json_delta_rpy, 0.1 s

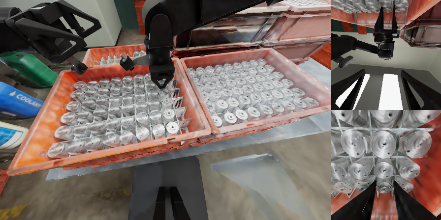R 471 40 200, 1 0 -100, 98 20 1, 39. L 465 192 353, -1 -100 0, 100 -1 0, 82. Base. Camera 218 25 444, 50 0 -87, 0 -100 0

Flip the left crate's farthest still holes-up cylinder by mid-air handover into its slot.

{"right": {"rotation": {"roll": 0.0, "pitch": 0.1, "yaw": 0.0}, "grip": 0.19}, "left": {"grip": 0.84}}
